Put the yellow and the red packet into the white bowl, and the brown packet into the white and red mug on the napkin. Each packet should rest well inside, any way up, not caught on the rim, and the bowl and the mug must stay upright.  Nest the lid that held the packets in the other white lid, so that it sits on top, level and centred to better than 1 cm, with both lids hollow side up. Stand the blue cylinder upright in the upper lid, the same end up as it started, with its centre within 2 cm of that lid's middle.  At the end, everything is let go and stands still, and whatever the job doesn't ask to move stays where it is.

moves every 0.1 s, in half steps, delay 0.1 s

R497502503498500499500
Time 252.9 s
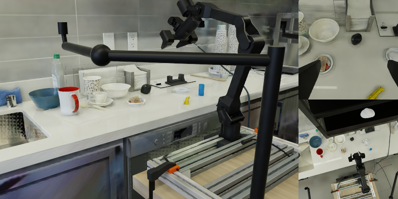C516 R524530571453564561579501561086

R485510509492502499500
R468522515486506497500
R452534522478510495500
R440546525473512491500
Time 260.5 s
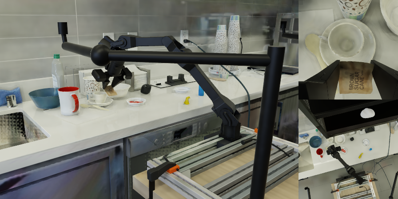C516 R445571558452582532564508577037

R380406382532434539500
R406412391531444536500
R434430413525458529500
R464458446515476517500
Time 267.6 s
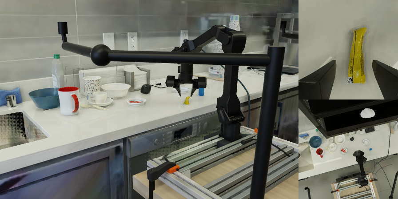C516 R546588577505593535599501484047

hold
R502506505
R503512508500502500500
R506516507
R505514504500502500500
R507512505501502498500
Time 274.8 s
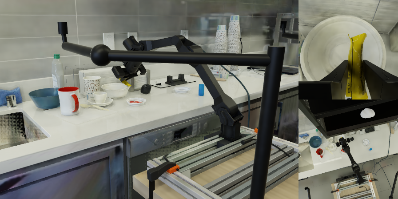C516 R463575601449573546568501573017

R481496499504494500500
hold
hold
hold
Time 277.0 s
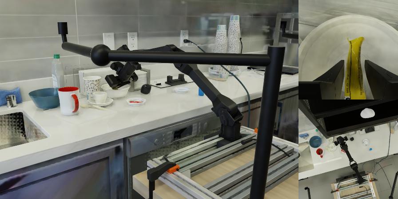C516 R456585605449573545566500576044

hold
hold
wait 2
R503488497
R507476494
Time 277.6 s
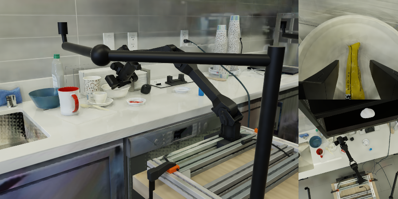C516 R457584605449573545566500576040

R507472494
R507472494499500502506
R507472494501500503506
R509472495
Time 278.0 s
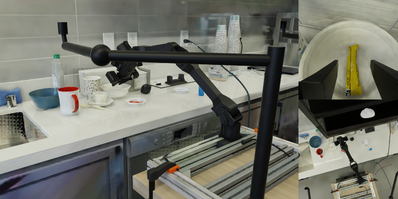C516 R458579604448573545566500575046

R507472492
R507470492
R505474493
R505474493502500501500
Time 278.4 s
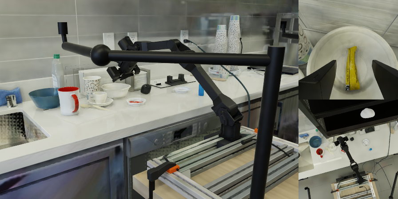C516 R459573603448572545566500575046

R506474496
R507470494501500503500
R507470492
R507472492501500503500
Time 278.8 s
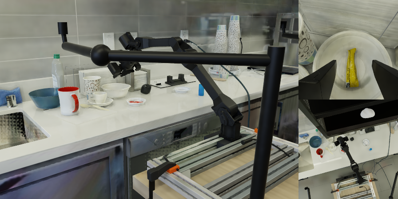C516 R461567601447571546566500575046

R505478493
R503488497
R500496500
hold
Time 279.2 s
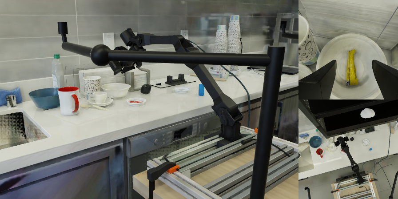C516 R461565601447571546566500575046

hold
hold
hold
R505508493500496494500
R515530478497488481500
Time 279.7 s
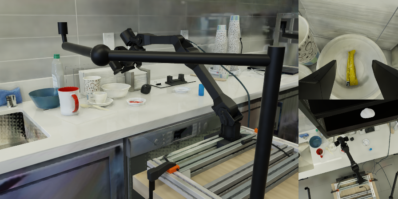C516 R461565601447571546566500575046

R530554458494478463500
R545570438488466450500
R558576422485458442500
R568572413481452440500
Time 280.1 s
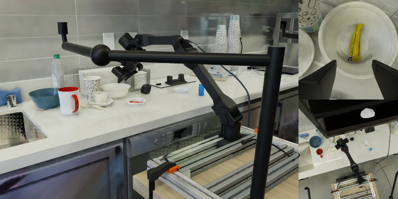C516 R470577589464588530546489588046

R574562413478452443500
R570544423478456452500
R557526439480464464500
R535514460487476478500
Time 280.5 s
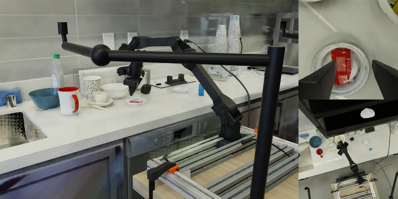C516 R484586574489599508513493599046

R515504484495490491500
R503502497
hold
hold
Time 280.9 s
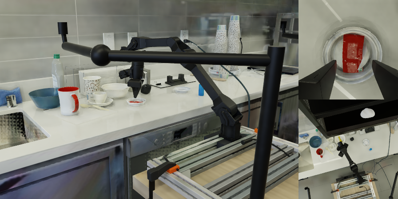C516 R485587571493600505508496600046

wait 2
R500506500502500496500
R500514500500500494500
R499518502500500494500
R499516502
R501514503502500496500
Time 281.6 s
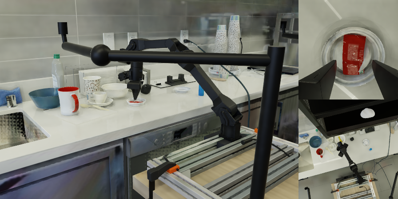C516 R485589571496600505508495600046

R500512500500500494500
R500508500
R500506500
R499508502
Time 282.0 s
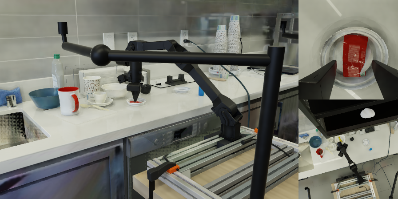C516 R485591571499600505508495600046

R500512500
R500510500
R500510500
R499508502
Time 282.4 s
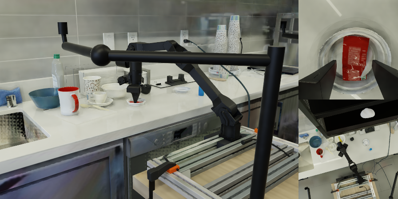C516 R485593571499600505508495600046

R499508502
R502508501
R500508500499500497500
R499508502
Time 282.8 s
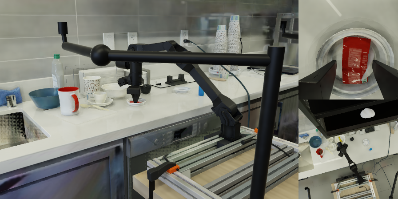C516 R485595572499600505508495600046

R500508500
R502506501
R500504500
hold
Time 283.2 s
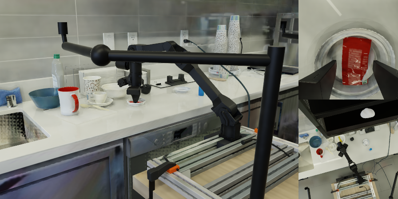C516 R485595572499600505508495600046

R501504498
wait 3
R500502500500500500495
R500502500500500500495
R499502497498500499492
R501502498498500499492
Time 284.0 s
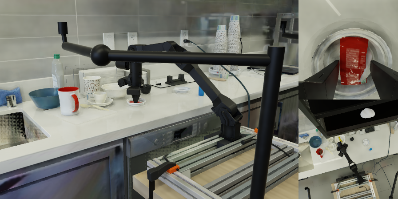C516 R485595572499600506508494600038

R500502500500500500492
R499502502500500500492
R500500500500500500495
R500502500500500500492
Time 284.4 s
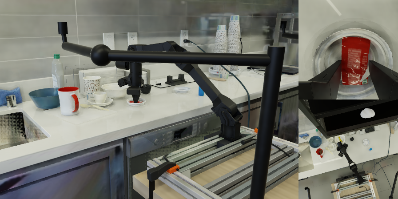C516 R485595572499600505508495600032

R502502501500500500495
R500502500500500500495
R500490500500500500506
R501476498
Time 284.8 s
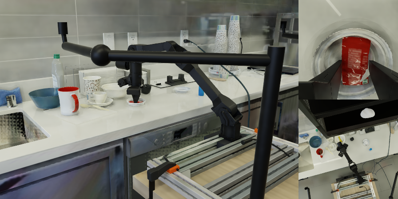C516 R485595572499600505508495600032

R500476500
R499472502503500503500
R497468501504500506500
R498466499504500506500
